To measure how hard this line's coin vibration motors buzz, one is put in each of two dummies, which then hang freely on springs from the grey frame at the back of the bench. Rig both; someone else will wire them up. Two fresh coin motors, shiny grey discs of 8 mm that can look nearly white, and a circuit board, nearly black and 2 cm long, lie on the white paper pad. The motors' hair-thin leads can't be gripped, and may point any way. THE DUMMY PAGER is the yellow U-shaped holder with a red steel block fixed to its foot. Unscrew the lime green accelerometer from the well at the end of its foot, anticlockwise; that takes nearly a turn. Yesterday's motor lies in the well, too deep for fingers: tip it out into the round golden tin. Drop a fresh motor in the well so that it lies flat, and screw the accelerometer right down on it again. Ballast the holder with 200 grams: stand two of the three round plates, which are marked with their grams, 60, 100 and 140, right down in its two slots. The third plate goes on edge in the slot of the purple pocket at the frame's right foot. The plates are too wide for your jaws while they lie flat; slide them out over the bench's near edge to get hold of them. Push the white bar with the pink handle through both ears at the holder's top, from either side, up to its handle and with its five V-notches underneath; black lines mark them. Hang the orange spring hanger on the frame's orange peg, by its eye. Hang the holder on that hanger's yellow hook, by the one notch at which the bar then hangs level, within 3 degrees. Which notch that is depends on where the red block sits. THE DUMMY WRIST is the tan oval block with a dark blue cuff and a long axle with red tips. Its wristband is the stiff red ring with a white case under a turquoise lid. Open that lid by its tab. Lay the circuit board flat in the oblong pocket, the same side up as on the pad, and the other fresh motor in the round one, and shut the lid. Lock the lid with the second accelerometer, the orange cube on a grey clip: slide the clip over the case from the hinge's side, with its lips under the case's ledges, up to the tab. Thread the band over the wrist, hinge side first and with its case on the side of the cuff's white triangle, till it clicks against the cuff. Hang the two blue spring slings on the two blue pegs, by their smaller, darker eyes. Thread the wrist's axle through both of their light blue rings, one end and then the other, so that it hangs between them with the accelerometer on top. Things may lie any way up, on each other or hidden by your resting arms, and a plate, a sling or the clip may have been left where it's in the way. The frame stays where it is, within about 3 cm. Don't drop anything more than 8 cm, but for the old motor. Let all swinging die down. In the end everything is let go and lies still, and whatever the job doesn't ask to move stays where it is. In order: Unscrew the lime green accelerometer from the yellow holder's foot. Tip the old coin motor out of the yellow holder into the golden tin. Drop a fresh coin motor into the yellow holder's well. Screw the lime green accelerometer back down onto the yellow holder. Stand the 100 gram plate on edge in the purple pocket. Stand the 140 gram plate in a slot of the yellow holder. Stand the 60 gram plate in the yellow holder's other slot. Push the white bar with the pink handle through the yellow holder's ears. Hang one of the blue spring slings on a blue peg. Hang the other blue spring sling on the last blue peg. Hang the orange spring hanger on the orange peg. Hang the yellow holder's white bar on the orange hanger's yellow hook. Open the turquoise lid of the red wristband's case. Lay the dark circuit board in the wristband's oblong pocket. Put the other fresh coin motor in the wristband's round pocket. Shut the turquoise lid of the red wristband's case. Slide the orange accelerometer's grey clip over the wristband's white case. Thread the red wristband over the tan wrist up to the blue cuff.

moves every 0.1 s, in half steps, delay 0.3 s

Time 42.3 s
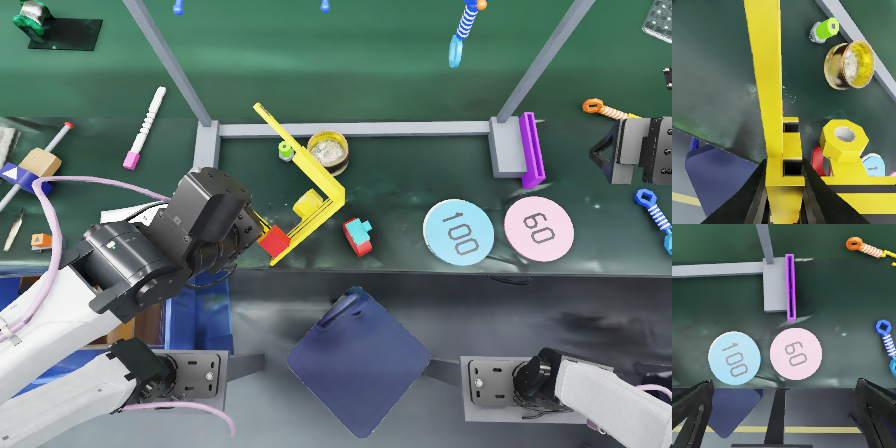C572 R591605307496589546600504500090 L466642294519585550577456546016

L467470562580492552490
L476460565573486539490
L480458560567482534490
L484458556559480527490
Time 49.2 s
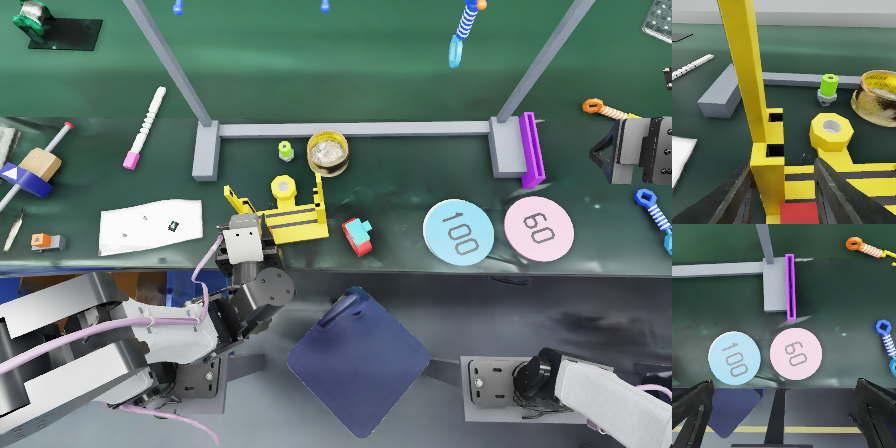C572 R591605307496589546600504500090 L462659302488530595599500512037

L493486472501490499482
L495484476501490496482
L495486482498490496490
L494488483497490497500
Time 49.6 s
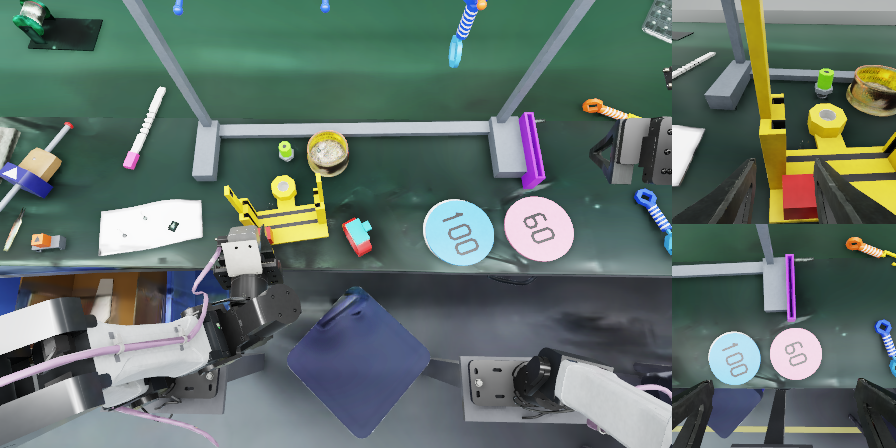C572 R591605307496589546600504500090 L462659297489531594599501512033

L495490487494490497500
L498488487494492497500
L497488486490492496500
L498490485487494496500
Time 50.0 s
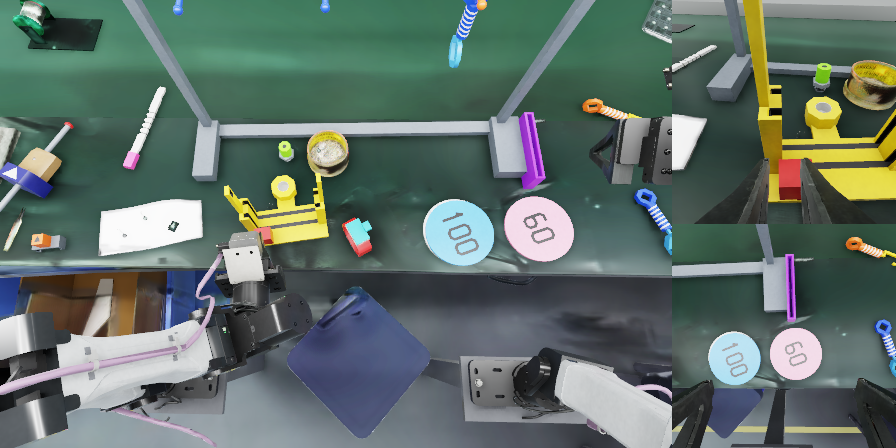C572 R591605307496589546600504500090 L463658294488534593599499513020

L496490480481494494500
L493490478476496494500
L476488473464496492500
L463488469454496491500
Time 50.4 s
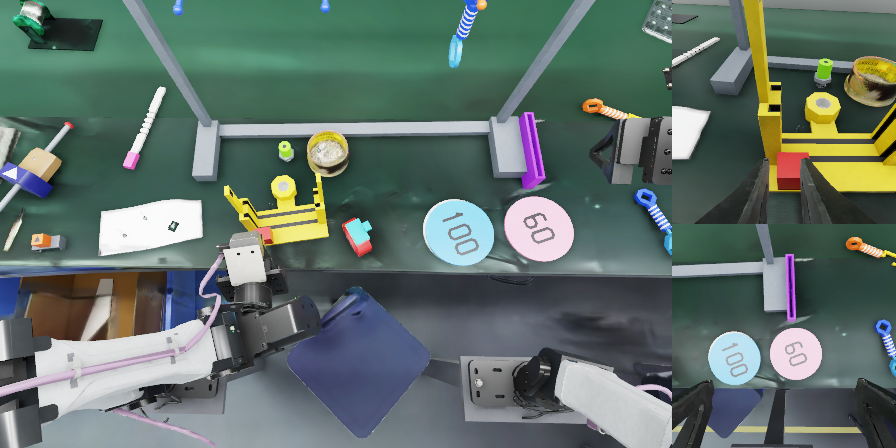C572 R591605307496589546600504500090 L464657292486539591599499516020

L434488472443494491500
L410490477436494493500
L389496482433498496500
L385502484432506497500
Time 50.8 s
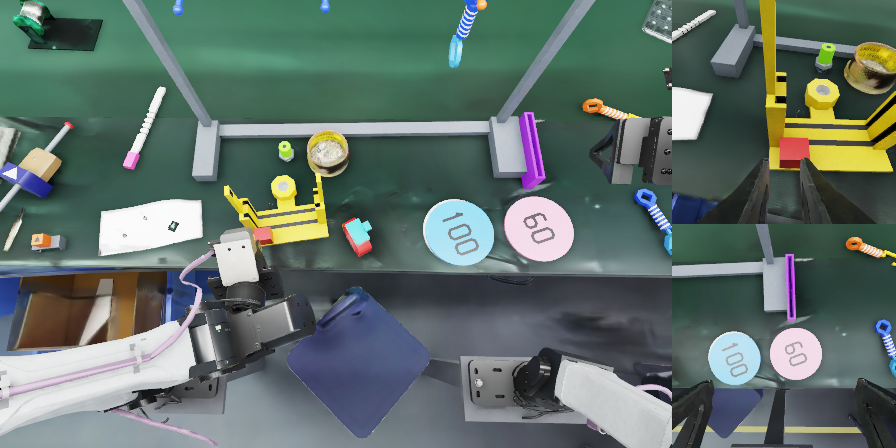C572 R591605307496589546600504500090 L462654289488554583598494518020

L386510491432512497500
L394512500432520495500
L400516517432526489500
L404522534434530483500
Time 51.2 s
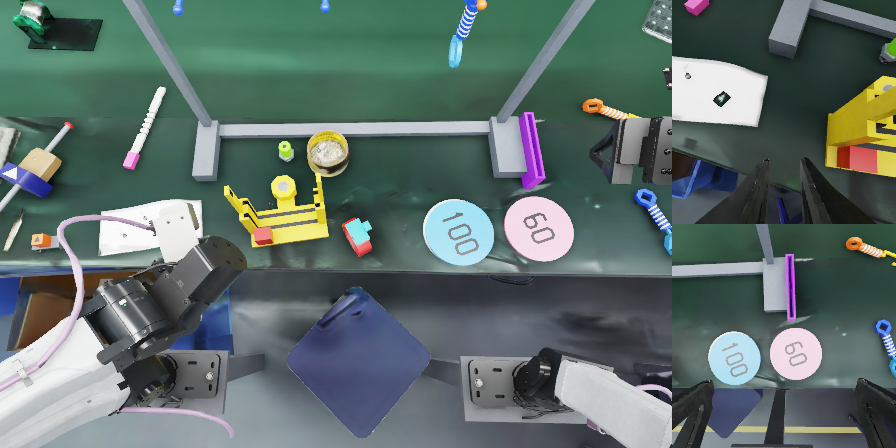C572 R591605307496589546600504500090 L441652290484577562594494532020

L413532556440532477500
L418536572447530475500
L434538575457526479500
L445536575467520483500
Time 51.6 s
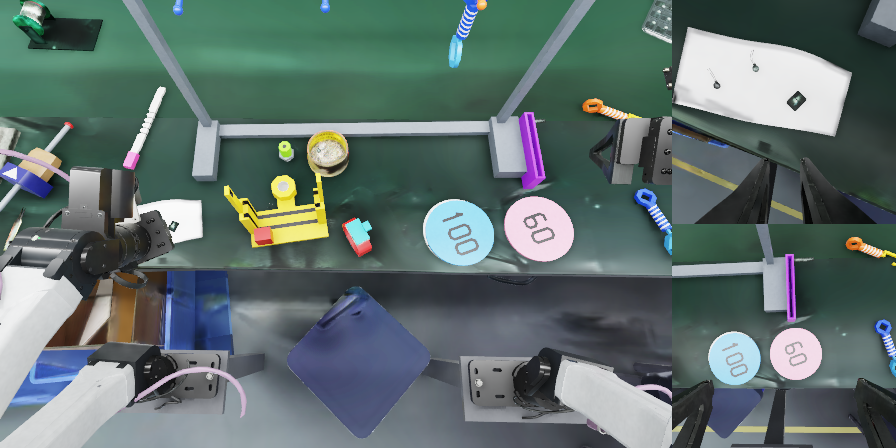C572 R591605307496589546600504500090 L418657293486595527592503539020

L470534548478514488500
L484532523485510492500
L496524504493504493500
L497520503
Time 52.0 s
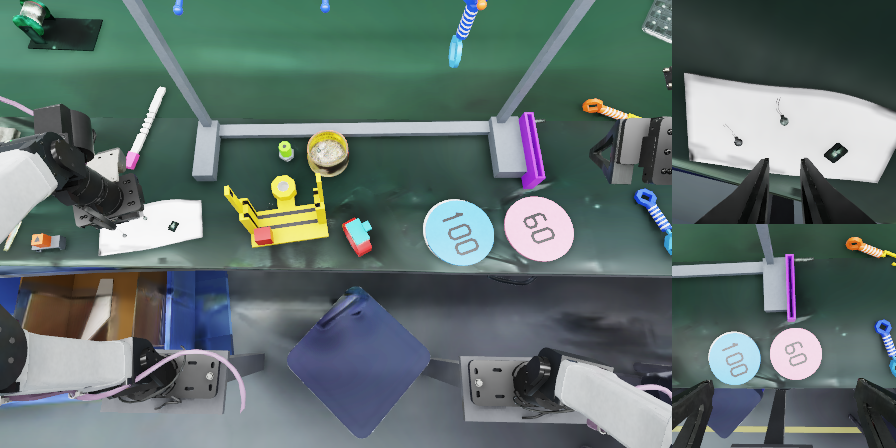C572 R591605307496589546600504500090 L405666306496600503595503531020

L499514507
L498510509
L499506504
L499506501
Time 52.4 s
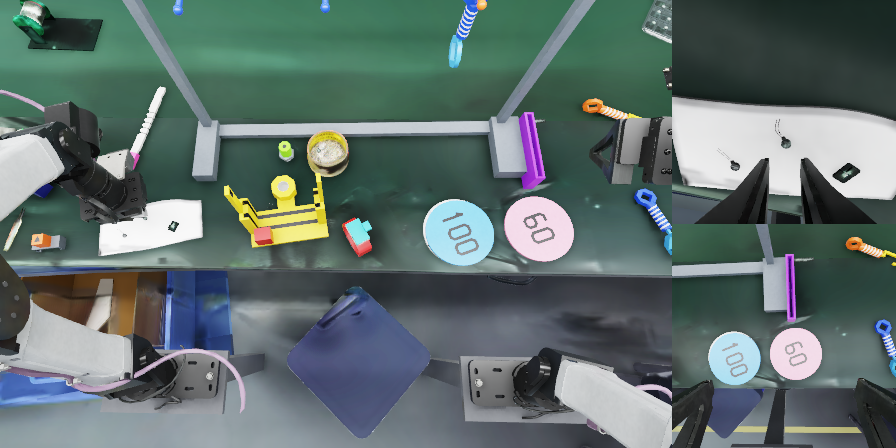C572 R591605307496589546600504500090 L404671307499600497596502528020

L500504500
L500504497
L501504496
L501504496
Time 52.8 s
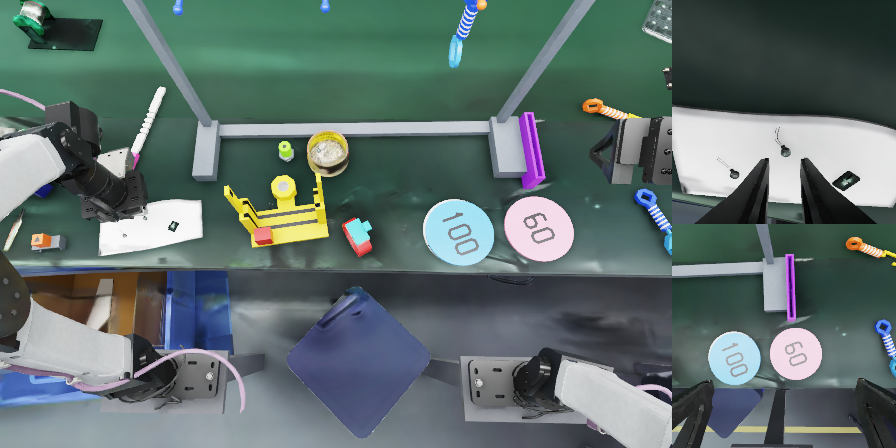C572 R591605307496589546600504500090 L404671308498600498596502528020

L500504497
hold
hold
hold
hold
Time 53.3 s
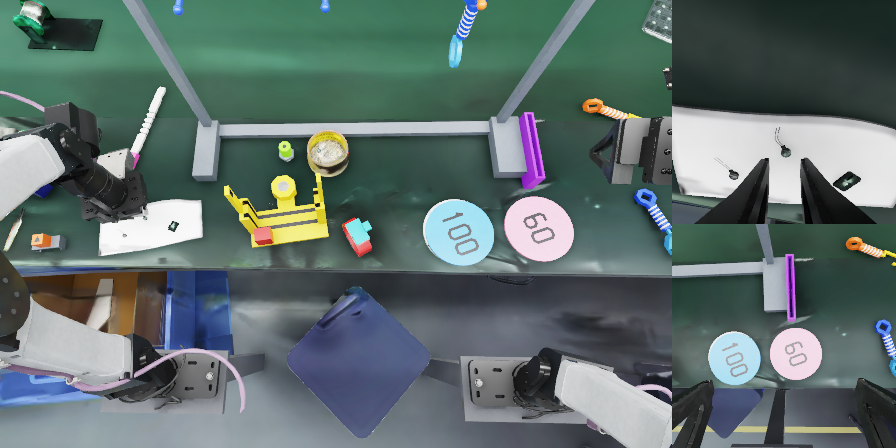C572 R591605307496589546600504500090 L404672308499600498596501528020

hold
L501506499
L503512497
L503516497
L503516500
L502512504
L500510506
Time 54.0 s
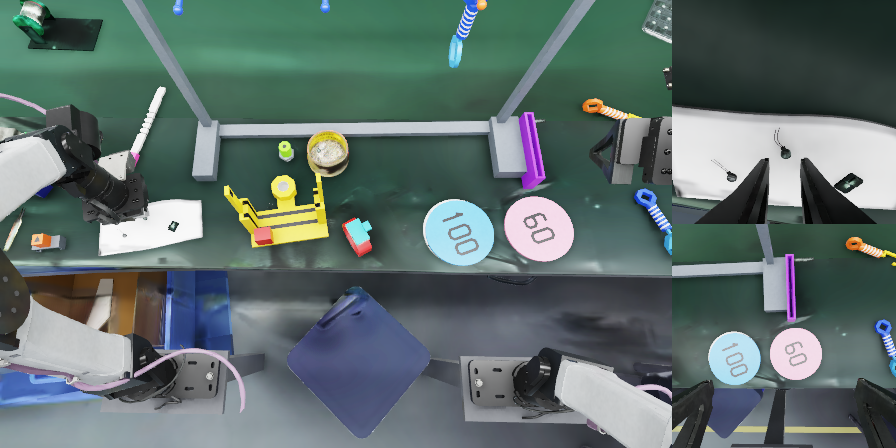C572 R591605307496589546600504500090 L404673307500600498596501528020

L500510506
L500512503
L501510501
L501510501
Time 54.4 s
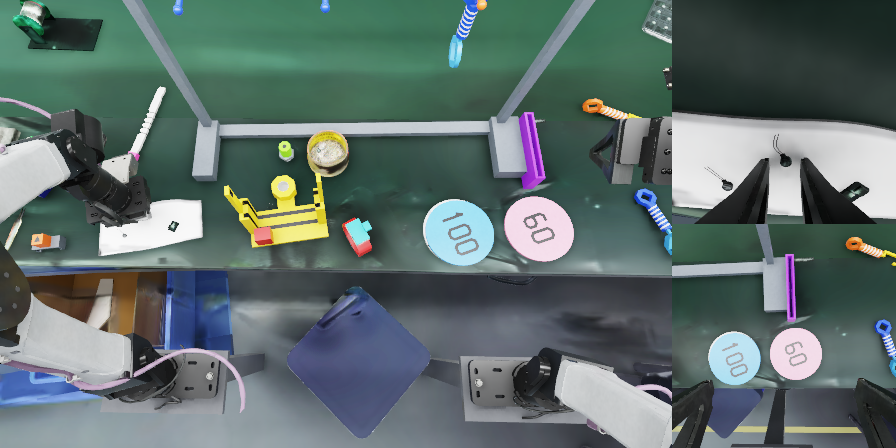C572 R591605307496589546600504500090 L404675307500600498596501528020

L500506503
L500506503
L501506501
L501506501
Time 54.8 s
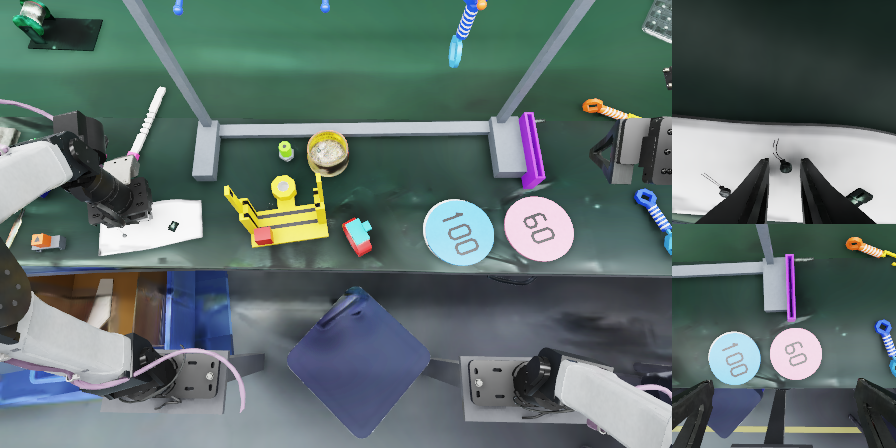C572 R591605307496589546600504500090 L404676307500600498596501528020

L501506501
L501506501
L503506500
L503506500
L500506500
L500506500
L500506500
L500506500
L500506500
L500506500500502500495
L500506500500502500495
L500506500500500500492
L501506499500500500493
L501506499500500500494
L500506497499500499495
L500506497499500499495
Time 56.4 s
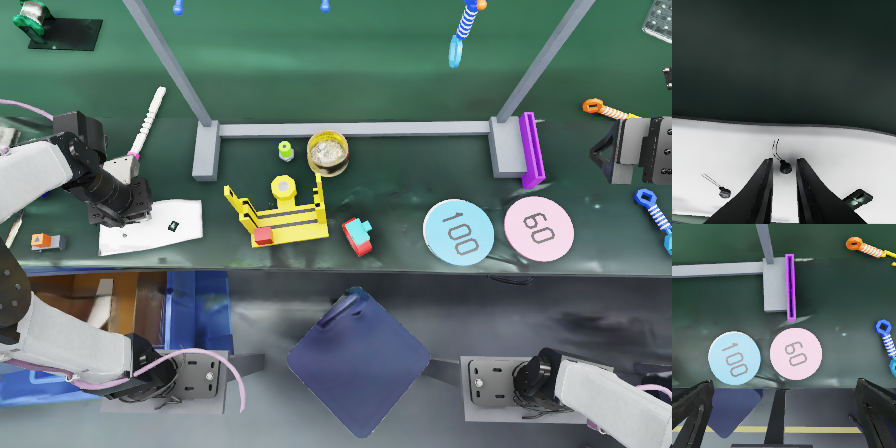C572 R591605307496589546600504500090 L404676307500600498596501528013

L503506497499500499495
L503506497499502499495
L503506497499502499495
L503506497499500499495
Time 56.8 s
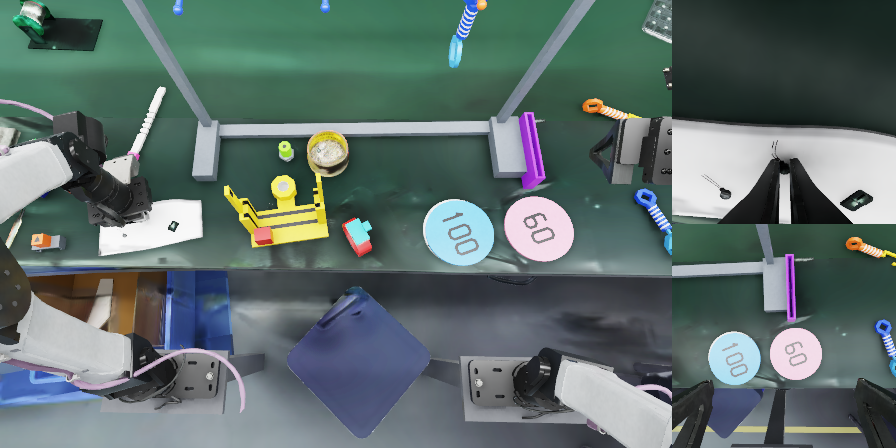C572 R591605307496589546600504500090 L404676308499600498596501528006

L503506497499502499506
L503506497
L503506497
L503506497
L503506497
L503506497
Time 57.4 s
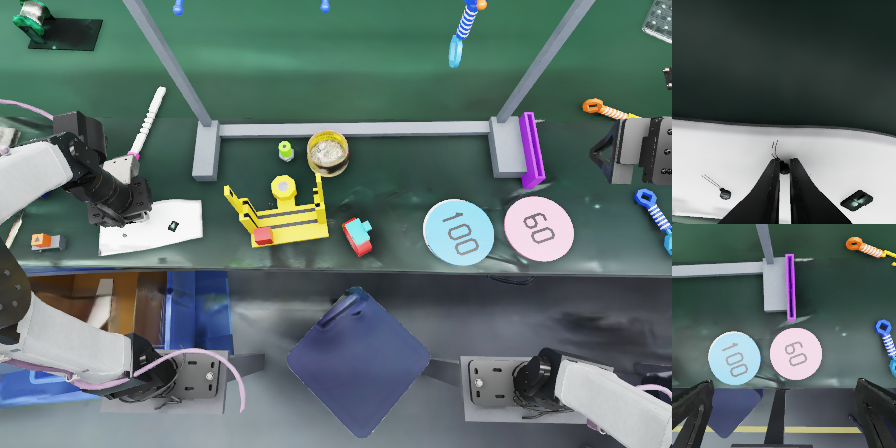C572 R591605307496589546600504500090 L404676308499600499596501528006

L503506497
L503506497
L503506497
L503506497
L503506497
L503506497
L503506497
L501496496
L501486496
L503468497
L503450500
L513424501500504500500
L520400505501508501500
L554384515504518501500
L591380519504530501500
L617374515500536500500
L618368508497536500500
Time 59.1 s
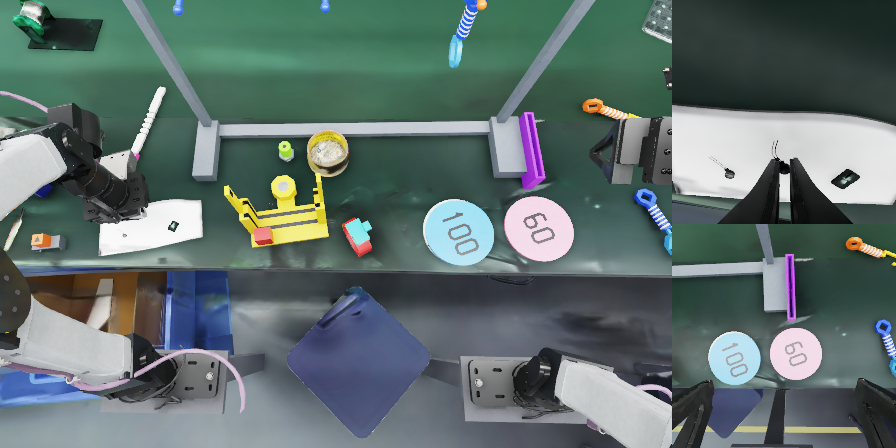C572 R591605307496589546600504500090 L406670308500600497597501526006

L608362504497532500500
L600360497497530500500
L597374491496528502500
L594390486493528502500
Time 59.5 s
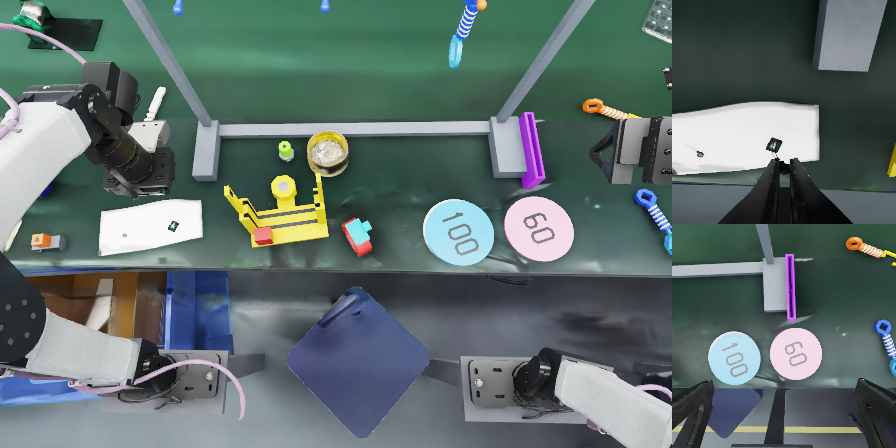C572 R591605307496589546600504500090 L424654315499600500600501504006

L599420487489530503500
L600440488487532505500
L602480493490532505500
L600510494493534505500
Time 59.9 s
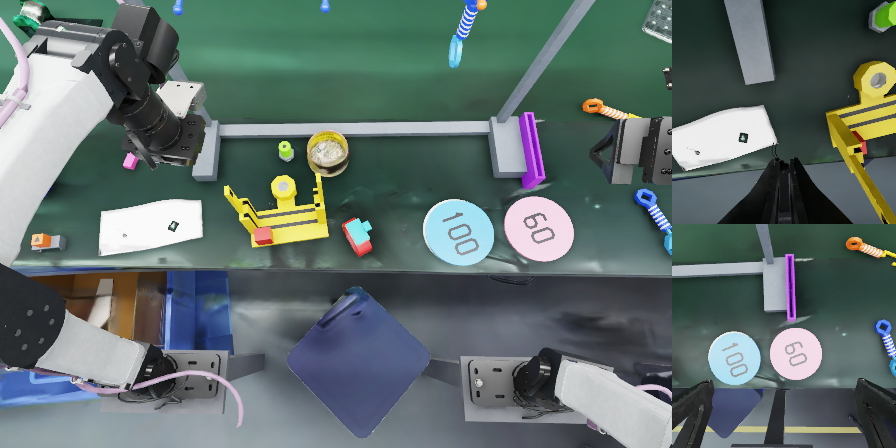C572 R591605307496589546600504500090 L442637320500600504599500484006

L586548498494530503500
L577568508499528501500
L566582517506522500500
L557590517507520498500
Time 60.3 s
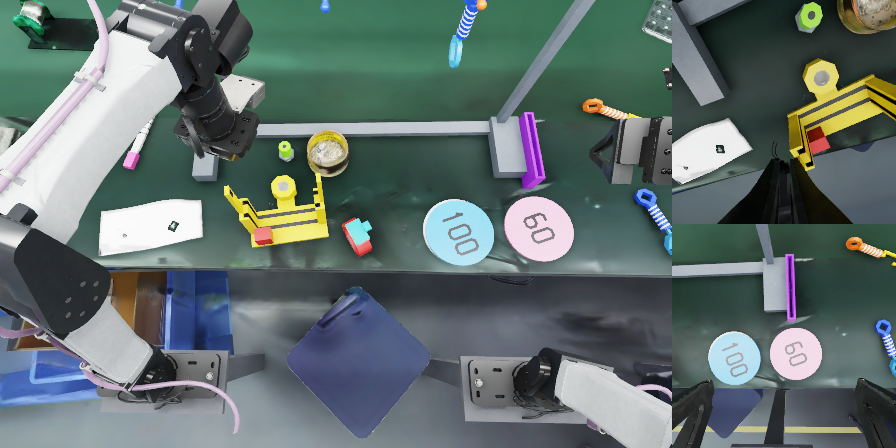C572 R591605307496589546600504500090 L461638320499600498594501465006

L542576519508514497500
L531560523510510495500
L518532522510506495500
L512516516510504495500
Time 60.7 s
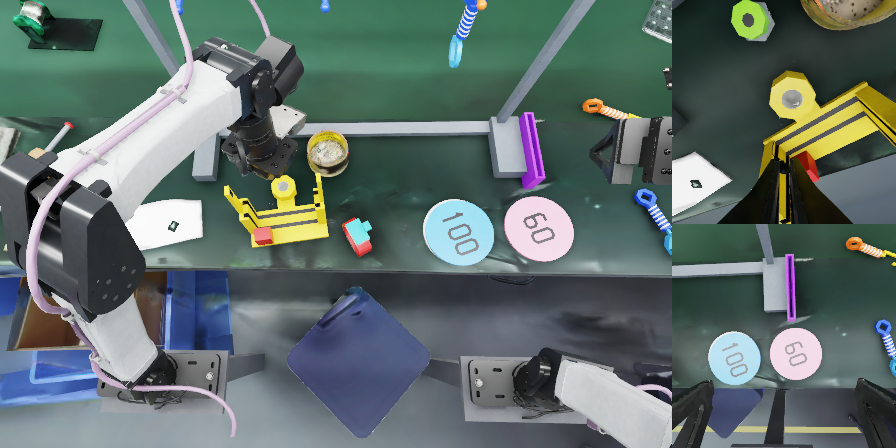C572 R591605307496589546600504500090 L471655320496600495589501455006

L510498512508504497500
L507490507507502498500
L506484505
L504484501
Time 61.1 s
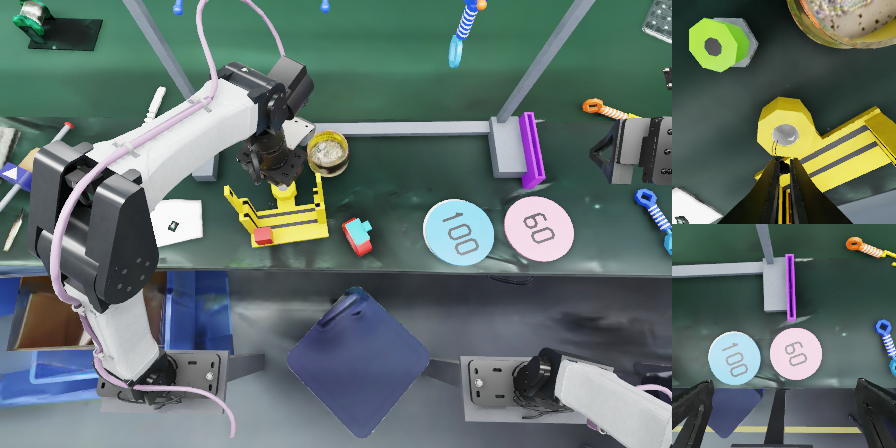C572 R591605307496589546600504500090 L473664322497600497588501453006

L501482499
L501482499
L501484499
L500484497
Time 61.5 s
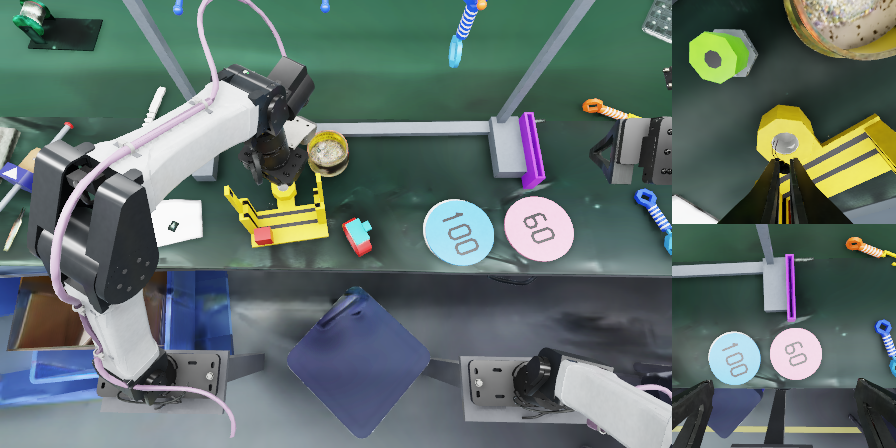C572 R591605307496589546600504500090 L473664323498600498588501452006

L499484499
L500484500
L500484503
L502484504
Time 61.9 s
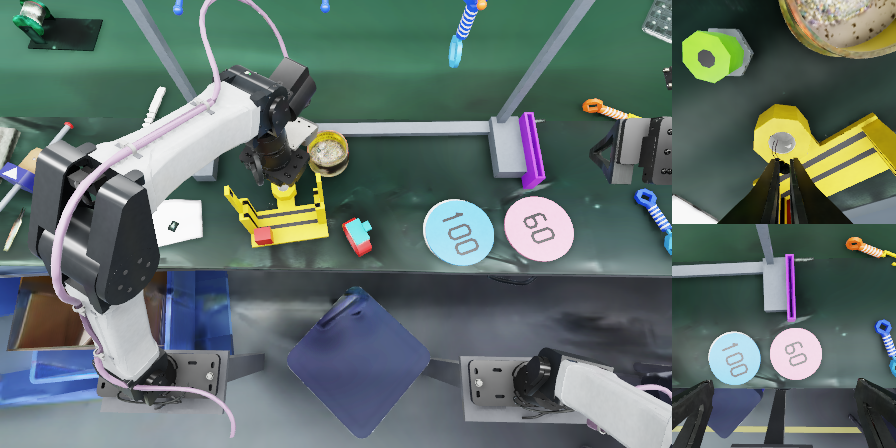C572 R591605307496589546600504500090 L474664322498600498588501452006

L502486504
L502490504
L500496503
hold
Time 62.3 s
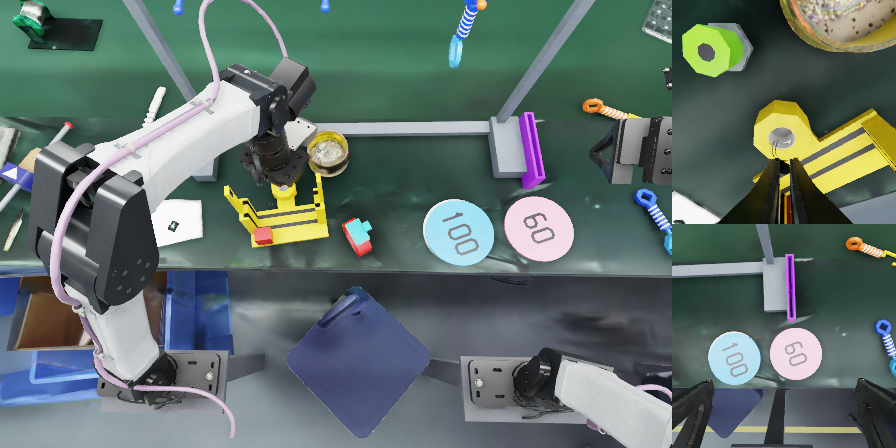C572 R591605307496589546600504500090 L474663322498600498588501452006

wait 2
L500512503
L500522503
L499522504
L499528501
L497534500
L496540499496502502500
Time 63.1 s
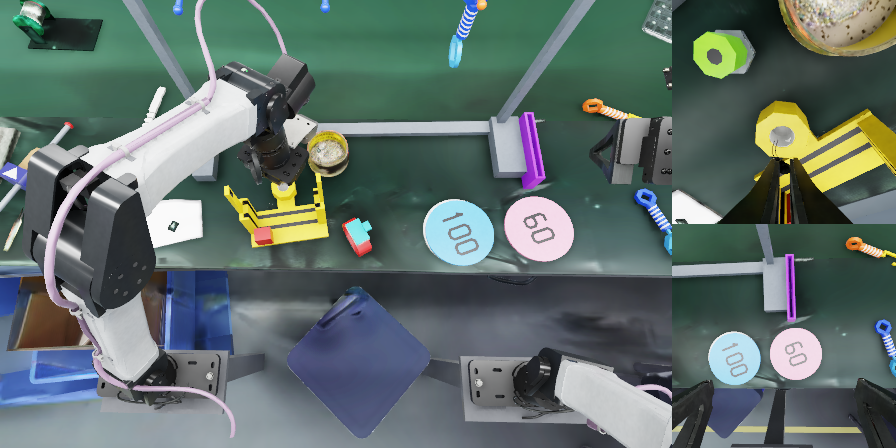C572 R591605307496589546600504500090 L474662323499600500588501452006

L496538499
L496540499
L493546496494500503500
L494546495494500503500
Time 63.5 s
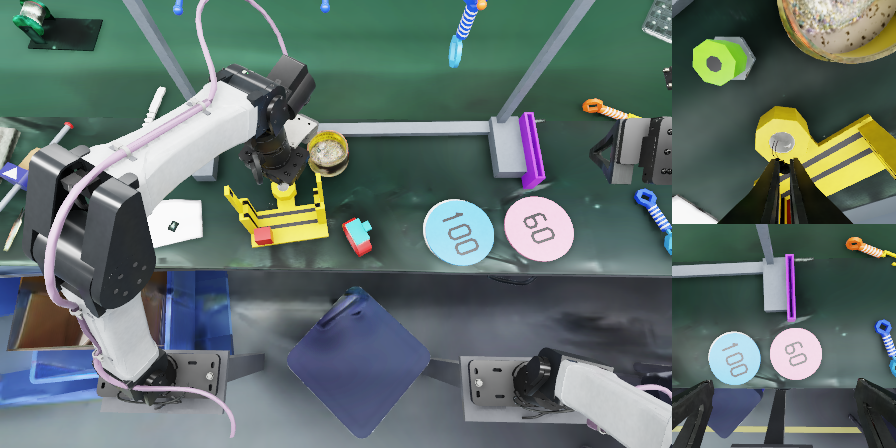C572 R591605307496589546600504500090 L474663323500600501587501452006

L494546495494500503500
L493542496494500503500
L494540495493500505500
L494538495492500503500
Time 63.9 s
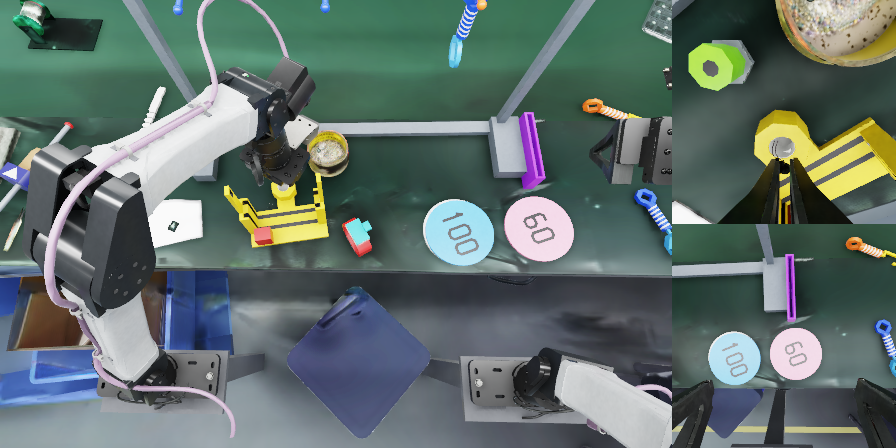C572 R591605307496589546600504500090 L474664323500600502587501451006

L493538493492500503500
L493536493493500505500
L494536495493500505500
L494532495494500503500
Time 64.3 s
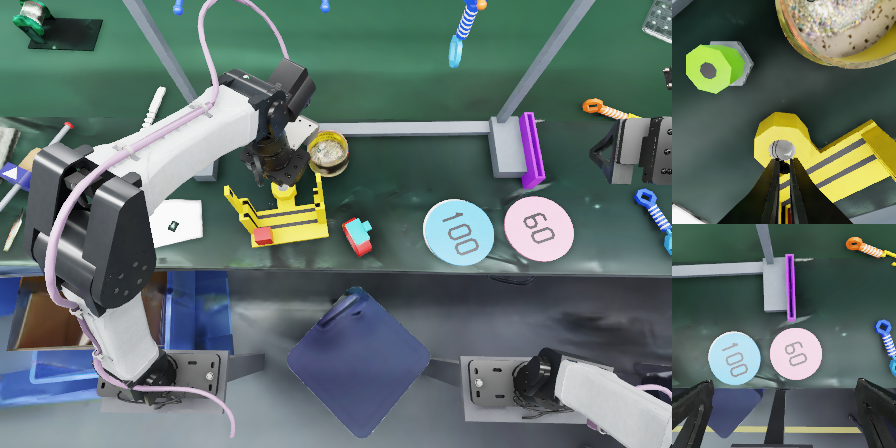C572 R591605307496589546600504500090 L475665324500600502587501451006

L494522497
L499506499
L501498501
hold
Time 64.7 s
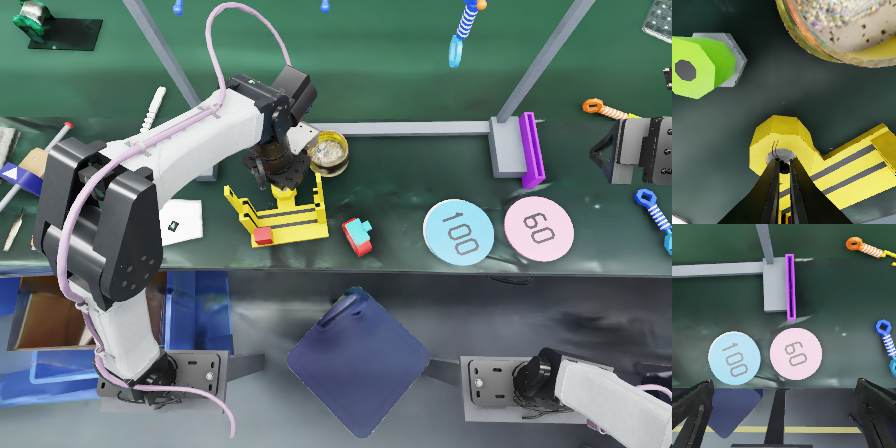C572 R591605307496589546600504500090 L474669323498600499587501451006

L499498501500500500514
L500498500500500500509
hold
hold
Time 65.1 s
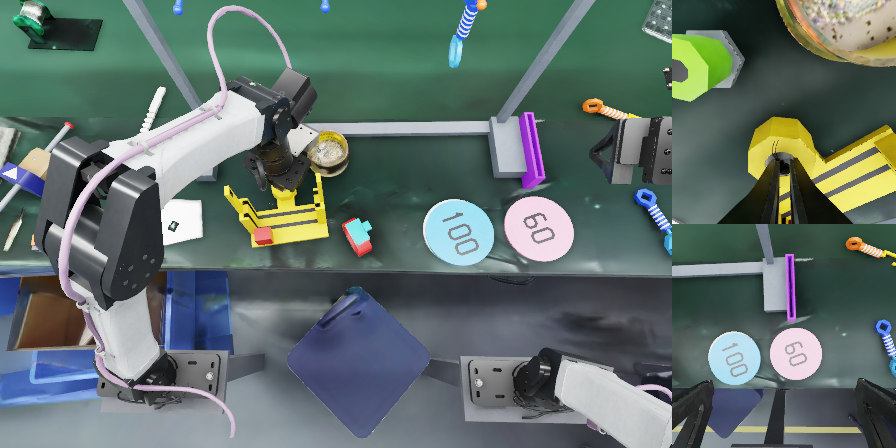C572 R591605307496589546600504500090 L474669323498600499587501451008

hold
hold
hold
hold
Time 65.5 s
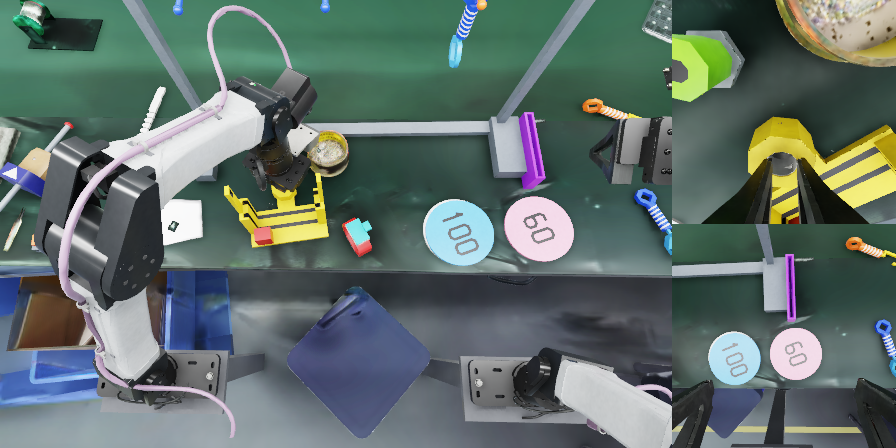C572 R591605307496589546600504500090 L474669323498600499587501451016

hold
L500486500
L499476501501500499500
L500458503503498497500
L503442506506500497500
L504430504507500495500
L503422503507500495500
L500424500506500497500
L501432499
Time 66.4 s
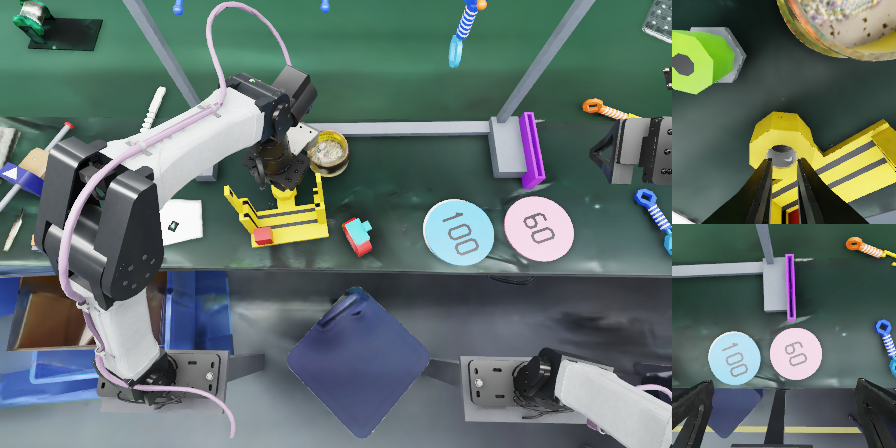C572 R591605307496589546600504500090 L474667323498600498587501450016

L500448497
L497458494
L497466497
L500468500
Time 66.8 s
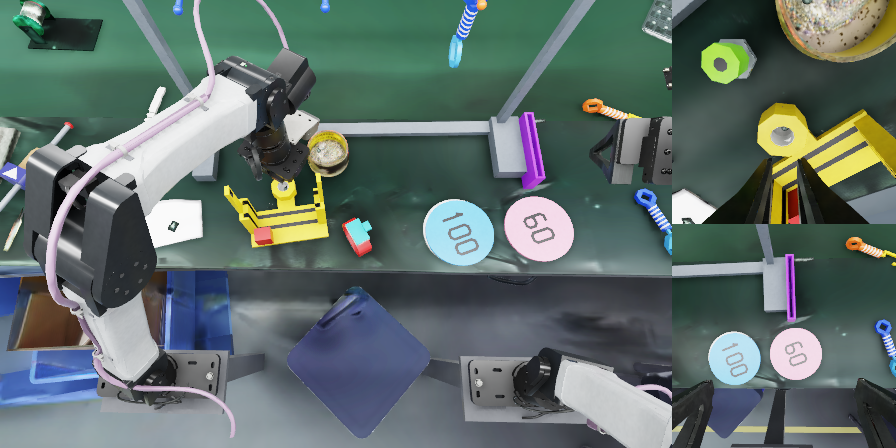C572 R591605307496589546600504500090 L474660323499600500587501451016

L503468503506500497500
L502468504506500497500
L502470504507500495500
L502470504507500495500
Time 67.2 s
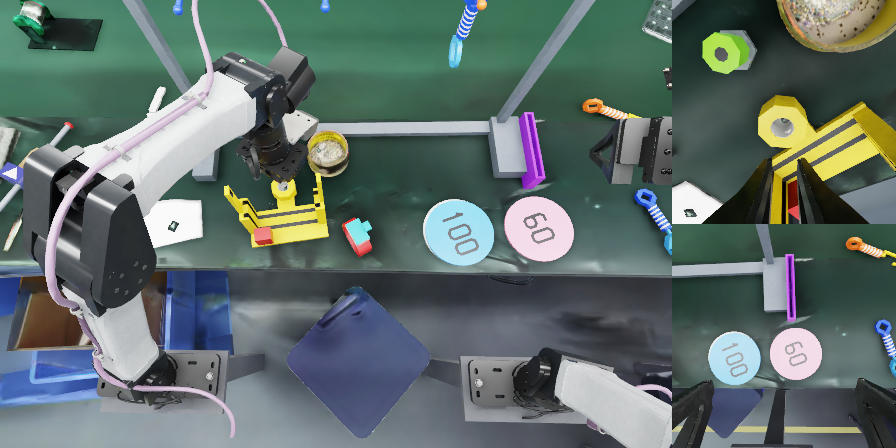C572 R591605307496589546600504500090 L474659322498600498587501450016

L503474503506500497500
L503484503
L501496501
hold
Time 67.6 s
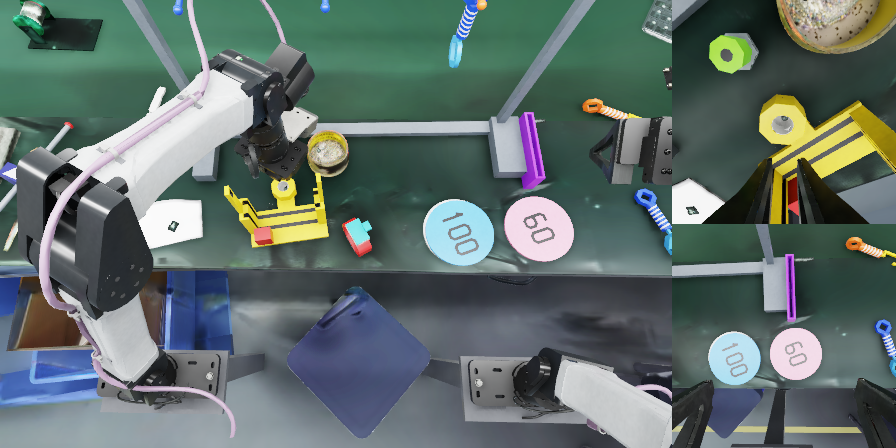C572 R591605307496589546600504500090 L474656323499600500587501451016

L499504499
L499504499
hold
hold
L501504499
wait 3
L498500514499506501539
L497496530499512501539
L500492557499524501522
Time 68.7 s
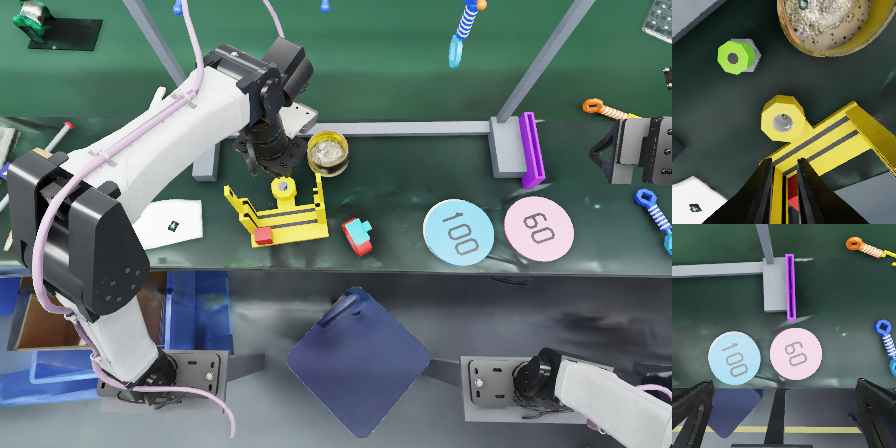C572 R591605307496589546600504500090 L474654323500600501587501451015

L495498571494532503500
L490504567492534506500
L488508551489534506500
L490510532488530508500
